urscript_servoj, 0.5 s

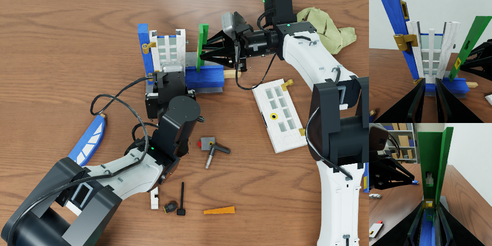R joints 9 141 109 -30 -79 -61, 484 -9 143, -6 98 -17, 100 6 0, 22. L joints -38 101 42 37 -39 -15, 415 70 150, 95 7 -29, 7 -100 0, 17. Camera 34 36 901, 34 0 -94, 0 -100 0
servoj([0.1652, 2.4631, 1.9053, -0.5214, -1.3756, -1.0720]) # right
rq_move(194) # right
servoj([-0.6653, 1.7706, 0.7378, 0.6497, -0.6729, -0.2662]) # left
rq_move(207) # left

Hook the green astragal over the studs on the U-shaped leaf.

servoj([0.1819, 2.4398, 1.8668, -0.4344, -1.3572, -0.9985]) # right
rq_move(255) # right
rq_move(211) # left
